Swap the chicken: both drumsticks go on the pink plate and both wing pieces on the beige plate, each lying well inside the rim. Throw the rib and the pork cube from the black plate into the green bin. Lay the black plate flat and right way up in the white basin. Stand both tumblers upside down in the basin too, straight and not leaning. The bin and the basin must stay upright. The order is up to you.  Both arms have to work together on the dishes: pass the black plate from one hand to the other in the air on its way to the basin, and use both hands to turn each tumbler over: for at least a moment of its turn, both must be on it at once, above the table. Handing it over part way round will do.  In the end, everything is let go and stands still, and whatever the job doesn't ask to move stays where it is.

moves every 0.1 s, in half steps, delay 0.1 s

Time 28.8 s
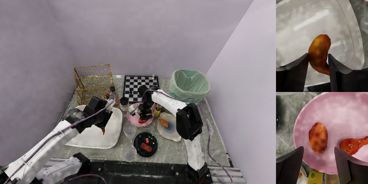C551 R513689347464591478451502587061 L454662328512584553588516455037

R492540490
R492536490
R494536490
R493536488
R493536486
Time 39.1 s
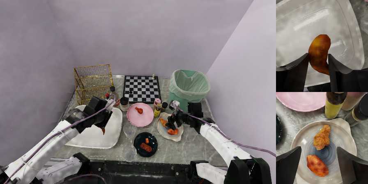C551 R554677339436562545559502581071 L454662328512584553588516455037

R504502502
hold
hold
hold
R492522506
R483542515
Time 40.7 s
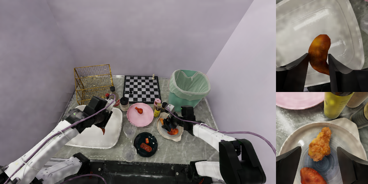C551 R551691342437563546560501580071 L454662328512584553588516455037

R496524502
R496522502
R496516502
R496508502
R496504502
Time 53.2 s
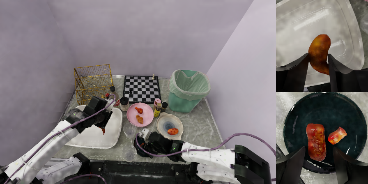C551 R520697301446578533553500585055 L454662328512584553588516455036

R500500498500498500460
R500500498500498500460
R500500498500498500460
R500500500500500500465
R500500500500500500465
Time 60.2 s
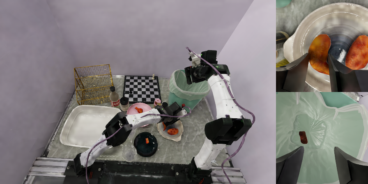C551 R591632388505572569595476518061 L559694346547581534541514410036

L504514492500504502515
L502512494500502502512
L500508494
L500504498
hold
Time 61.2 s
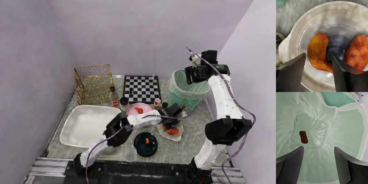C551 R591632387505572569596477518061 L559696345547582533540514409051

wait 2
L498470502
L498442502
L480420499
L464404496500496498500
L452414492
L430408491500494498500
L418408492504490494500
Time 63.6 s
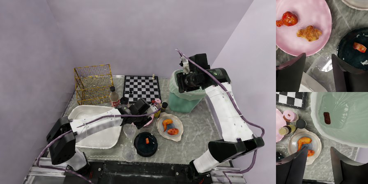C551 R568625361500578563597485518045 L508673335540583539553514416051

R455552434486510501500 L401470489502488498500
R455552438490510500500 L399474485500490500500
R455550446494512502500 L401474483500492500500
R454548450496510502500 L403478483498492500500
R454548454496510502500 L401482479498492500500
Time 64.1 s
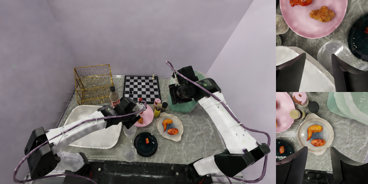C551 R558636347500583555598488518045 L491669334539581544559515421051

R454550456498512502500 L401484477498492500500
R454550456498512502500 L403488475498494500500
R454552454496512502500 L405488475498494502500
R454550456498512502500 L407488474496494502500
R456552458498512502500 L411490474496496502500
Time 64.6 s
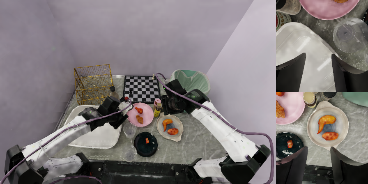C551 R548647337499586551598492516045 L474665332536580547564515425051

R456554456498510500500 L417494472496496502500
R456554456498510500500 L425496472
R458552458498510500500 L433498471494500500500
R458556456498512502500 L445500475
R458556456498512502500 L453502474494500500500
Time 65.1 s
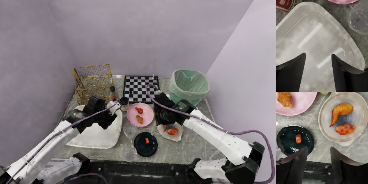C551 R538658326498588547599494514045 L460663330534580549568515428051

R460556456498512502500 L463504474
R458556456498512500500 L475504475
R458558456498512500500 L483504479
R460560460496510498500 L491504482
R475548475498508496500 L493504484
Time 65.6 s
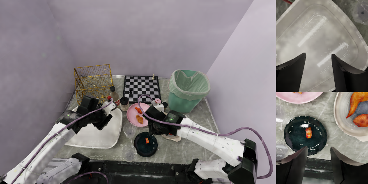C551 R529667316495589544599500512045 L455662329533581548568515428051

R481544481498508494500 L493504486
R483540481498508494500 L493504486
R483542477498506492500 L493502488
R487544479498504490500 L496500492
R493538484498504490500 L498500496
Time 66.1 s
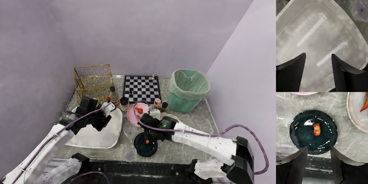C551 R524673311494590543600503509045 L454663327534581547568514428051

R495532488500504490500
R497528488500504490500
R499530486499502488500
R501532486497502486500
R501532488497502486500
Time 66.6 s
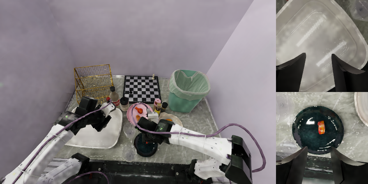C551 R521676309493591542600505507045 L454663327534582547568513428051

R504530490499502486500
R506526492499500488500
R510520494499500488500
R512520495499500486500
R512518497501500486500
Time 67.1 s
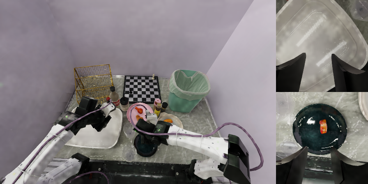C551 R520678308493591541600505506045 L454663327534582547568513428051

R512518497499500486500
R512514497501500488500
R512508497502500490500
R510502498502500494500
R510502498
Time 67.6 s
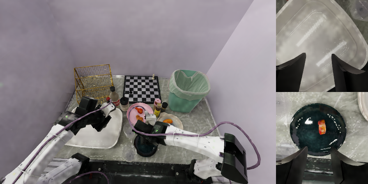C551 R520680308497591541600501506045 L454663327534582547568513428051

R508502500
R506502500
hold
hold
hold
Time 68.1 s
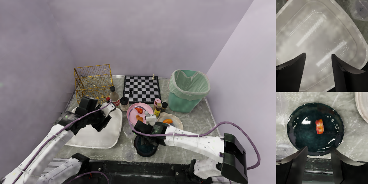C551 R521680307498591541600499506045 L454663327534582547568513428051

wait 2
R499518514
R497536528
R496554538
R490556541
R483540531500496506500
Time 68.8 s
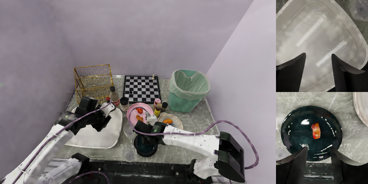C551 R523686310501591541600496504045 L454663327534582547568513428051

R477532521500494508500
R477528515500494508500
R481530511500494508500
R484528509498496506500
R484522509500496506500
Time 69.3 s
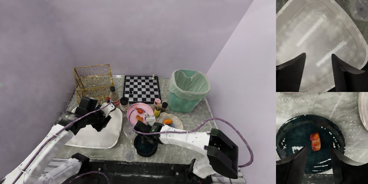C551 R523693312501591541600496505045 L454663327534582547568513428051

R484520509500496506500
R486520507498496506500
R488522505498496506500
R486518505498496506500
R486514505498496506500
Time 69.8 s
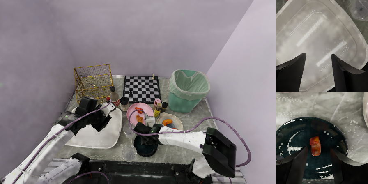C551 R523697312501591542600497505045 L454663327534582547568513428051

R486506505498496506500
R486504505498496506500
R488504505498496504500
R490504502
R490502502
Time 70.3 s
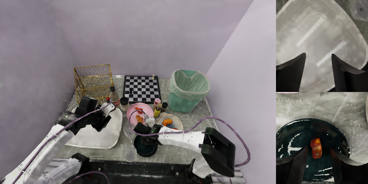C551 R522698313500591542600498506045 L454663327534582547568513428051

R492502500498498502460
R494500500498498502460
R496498500500500502468
R498498502500500502483
R498498502500500502483
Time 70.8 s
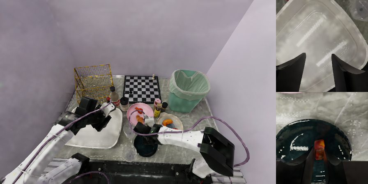C551 R521698313498591541600499507017 L454663327534582547568513428051

R498498502500500502483
hold
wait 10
R498470500502500500506
R498442498
R504402504
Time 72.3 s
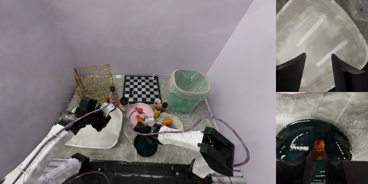C551 R521698313498591540600499507017 L454663327534582547568513428051

R510370510
R535364526506504498500
R564380537506504494500
R584398544503502488500
R590404550503500486500
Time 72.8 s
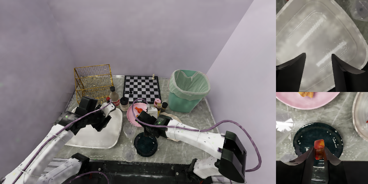C551 R523677320494589545600505504017 L454663327534582547568513428051

R583400552505498488500
R579398550506496490500
R576398546506494492500
R574398546506494492500
R572400547506494494500
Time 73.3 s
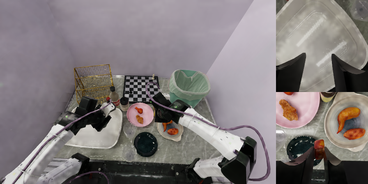C551 R537659334499586551600502499017 L454663327534582547568513428051

R572402549506494494500
R570406549504494494500
R569412551502494494500
R565420553500494492500
R565428551500492492500
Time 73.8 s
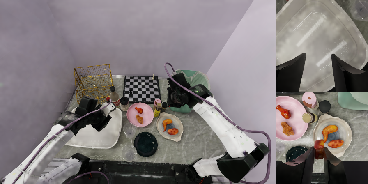C551 R552639348501581559600502496017 L454663327534582547568513428051

R565432553500492492500
R567432553500492494500
R563446553500494496500
R559464551500494496500
R548484542498492496500
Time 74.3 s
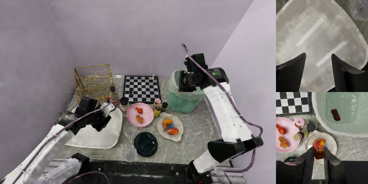C551 R566624362504577564600501493017 L454663327534582547568513428051

R546498544498492498500
R547506552500494498500
R545508552502494500500
R545514560506494500500
R541516564510494502500
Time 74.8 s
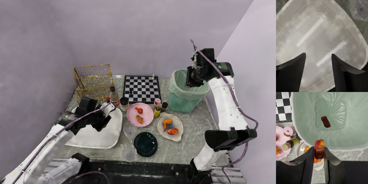C551 R578625371506578563600499492017 L454663327534582547568513428051

R537516566512494501500
R533522560510494502500
R523528555506494500500
R516526547506494500500
R512520541506494502500
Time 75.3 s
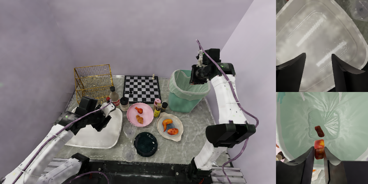C551 R587628380506574566600500491017 L454663327534582547568513428051

R508516534504494502500
R507514530
R505514526502496502500
R503514526
R505510524
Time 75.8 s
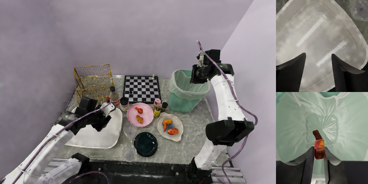C551 R590630384505573568600500492017 L454663327534582547568513428051

R505512526504496500500
R503512522
R499508518502496500529
R495508514502496502529
R494508510500498502523
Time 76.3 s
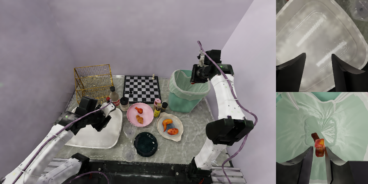C551 R592631386506572569600500492034 L454663327534582547568513428051

R494508510
R494508508
R496508508
R496506506
R496500504
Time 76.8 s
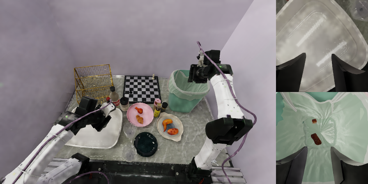C551 R592633387505573568600500493046 L454663327534582547568513428051

R498494502
R498492500
R500494500
R500494500
R500494500
R500494500
R500494500
R502494500
R500494500
R500494500
R500496500
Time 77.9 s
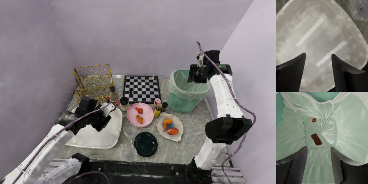C551 R591633388504573569600501493046 L454663327534582547568513428051

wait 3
R479490479498498506500
R460480458495496512500
R462480458495496512500
R447468438493494516500
R432456427495492518500
